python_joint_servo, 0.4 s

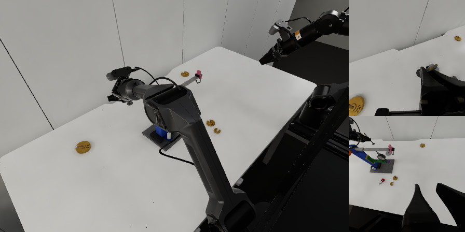R joints 11 46 -41 0 49 5, 229 -256 280, 64 15 -76, 12 -99 -9, 39. L joints -8 133 -104 -41 28 47, 586 154 139, 61 -37 -70, -44 -89 8, 7. Camera -30 517 686, 50 -52 -69, -72 -69 0
right.servo_j([0.199, 0.796, -0.719, 0.008, 0.857, 0.094])
right.gripper.move(0.039)
left.servo_j([-0.148, 2.324, -1.815, -0.719, 0.485, 0.821])
left.gripper.move(0.007)

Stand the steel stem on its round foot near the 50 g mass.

right.gripper.move(0.040)
left.servo_j([-0.173, 2.146, -1.656, -0.819, 0.467, 0.782])
left.gripper.move(0.000)
